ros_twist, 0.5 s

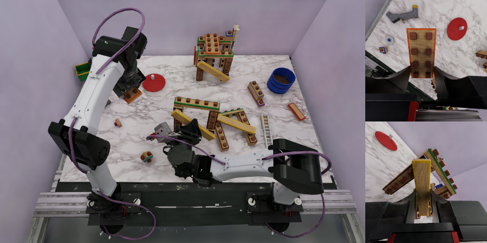R 244 17 193, 100 2 -6, 6 -62 78, 31. L 352 240 250, 36 34 -87, 70 -71 2, 63. Camera -107 49 848, 48 -1 -88, -1 -100 0

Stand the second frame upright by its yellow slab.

right_twist: {linear: {x: 0.019, y: 0.103, z: -0.064}, angular: {x: 0.05, y: 0.06, z: 0.40}}
right_gripper: {position: 0.000}
left_twist: {linear: {x: 0.000, y: 0.000, z: 0.000}, angular: {x: 0.00, y: 0.00, z: 0.00}}
left_gripper: {position: 0.022}
